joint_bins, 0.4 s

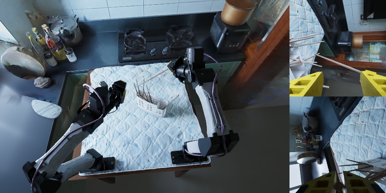R joints 4 75 92 -52 -21 56, 354 -176 381, 74 41 -54, -28 -53 -80, 7. L joints -39 54 56 -17 -7 -87, 276 60 349, 82 -51 -26, 18 -20 96, 44. Camera -190 -18 958, 55 -2 -83, -8 -100 -3

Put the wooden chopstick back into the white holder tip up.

125 85 40 208 115 212 0 123 140 141 122 120 107 119
